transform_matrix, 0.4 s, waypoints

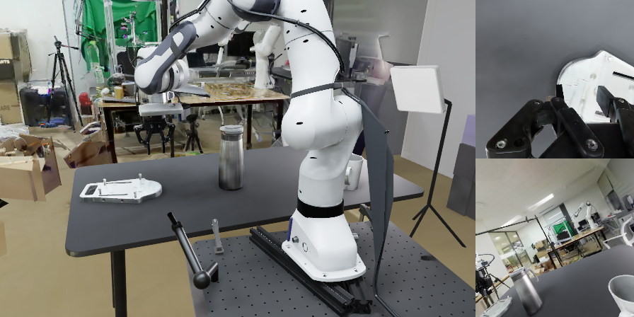R 471 392 177, 0 0 -100, -16 99 0, 46. Camera -774 403 587, 91 -22 -34, -23 -97 2
matrix: -0.986 -0.164 0.001 0.471 -0.164 0.986 0.002 0.392 -0.002 0.001 -1.000 0.177; gripper: 0.046

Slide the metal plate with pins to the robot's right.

matrix: -0.999 -0.050 0.000 0.472 -0.050 0.999 0.002 0.488 0.000 0.002 -1.000 0.137
